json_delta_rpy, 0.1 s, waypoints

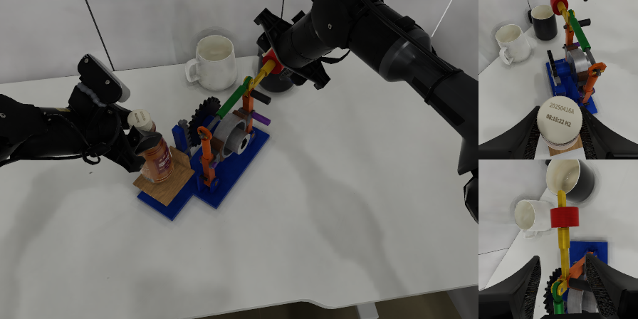R 485 -85 215, 50 24 -83, -54 -66 -52, 47. L 363 130 214, 45 -55 -70, -79 -61 -3, 38. Camera 24 15 687, 50 -4 -86, -8 -100 0

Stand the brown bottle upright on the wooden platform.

{"right": {"position": {"x": -0.4, "y": -1.0, "z": -4.0}, "rotation": {"roll": -0.9, "pitch": 0.5, "yaw": 0.0}}, "left": {"position": {"x": -3.9, "y": -1.7, "z": -9.6}, "rotation": {"roll": -0.6, "pitch": 2.0, "yaw": 0.0}, "grip": 0.00}}
